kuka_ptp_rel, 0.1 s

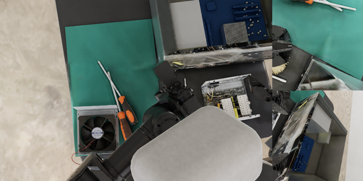R joints 59 -8 -47 -159 -29 44 33, 260 -335 252, 77 22 -60, 26 -96 -2, 92. L joints -17 2 -65 -89 80 9 88, 308 -85 15, 36 10 -93, 27 -96 0, 12. Camera 151 62 1157, 16 -5 -99, -32 -95 0

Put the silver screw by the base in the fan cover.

L: PTP_REL {A1 0.08, A2 0.12, A3 0.09, A4 -0.18, A5 0.16, A6 -0.05, A7 -0.16}
L: GRIP(0.0)
